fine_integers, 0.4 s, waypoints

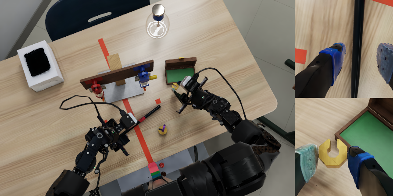R 308 -196 54, 74 40 -54, 47 -88 0, 25. L 225 54 55, 9 -33 -94, -97 -26 0, 29. Camera 76 21 1105, 21 -9 -97, -39 -92 0
30754,-19555,5353,-24941,-6188,-13610,2470,22509,5397,5516,23048,-17664,4103,2874

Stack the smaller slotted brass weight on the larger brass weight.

18897,-14278,5195,-24934,-6235,-13659,1022,22516,5397,5523,23035,-17693,4106,3016
